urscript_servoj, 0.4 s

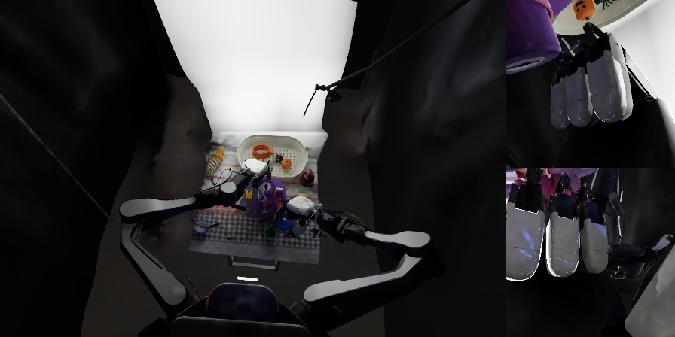R joints -51 -41 45 -19 37 -18, 301 -112 92, -43 77 -46, -88 -47 3, 61, tips 34 115 73, 36 29 79, 22 74 7, 37 72 -7, 50 71 -23. L joints 12 -74 56 80 35 -37, 448 -42 125, -14 -63 -76, 98 -21 0, 70, tips 21 -119 81, 21 -23 83, 19 -76 9, 34 -74 0, 49 -77 -18. Camera -94 -8 1162, 52 1 -86, 4 -100 1
servoj([-0.8885, -0.7192, 0.7815, -0.3391, 0.6501, -0.3067]) # right
rq_move(88) # right
set_thumb([0.034, 0.115, 0.073]) # right
set_index([0.036, 0.029, 0.079]) # right
set_middle([0.022, 0.074, 0.007]) # right
set_ring([0.037, 0.072, -0.007]) # right
set_little([0.050, 0.071, -0.023]) # right
servoj([0.2136, -1.2995, 0.9727, 1.3928, 0.6171, -0.6539]) # left
rq_move(65) # left
set_thumb([0.021, -0.119, 0.081]) # left
set_index([0.021, -0.023, 0.083]) # left
set_middle([0.019, -0.076, 0.009]) # left
set_ring([0.034, -0.074, 0.000]) # left
set_little([0.049, -0.077, -0.018]) # left

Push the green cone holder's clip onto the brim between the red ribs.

servoj([-0.8995, -0.8208, 0.8288, -0.2894, 0.6573, -0.4405]) # right
rq_move(67) # right
set_thumb([0.034, 0.116, 0.073]) # right
rq_move(187) # left
